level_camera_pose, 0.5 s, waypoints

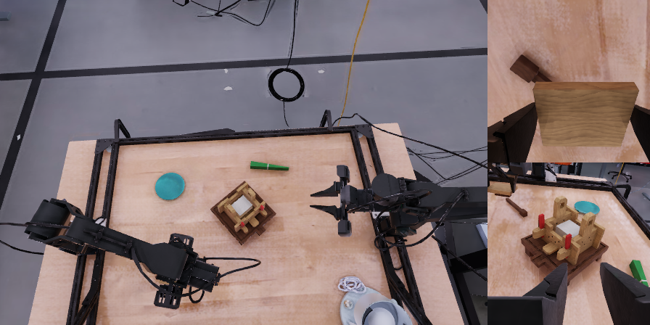R 181 807 283, -92 37 12, 8 -14 99, 22. L -200 912 116, -17 99 4, -15 2 -99, 69. Camera 996, -1 90 44, 100 1 0
R545702321408537512508486599022 L450728279483599504485502401069

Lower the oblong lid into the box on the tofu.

R534686317409534522487423562032 L477710295539592506524496403057
